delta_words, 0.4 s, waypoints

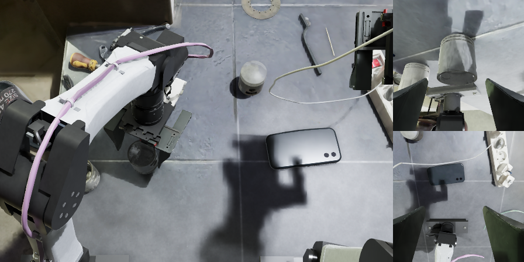R 271 531 271, 0 89 45, 100 0 -1, 87. L -113 773 235, -8 98 -19, 92 0 -40, 87. Camera 848, 0 94 34, 100 0 0

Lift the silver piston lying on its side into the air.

L left 1 down 32 near 2 tipaway 0
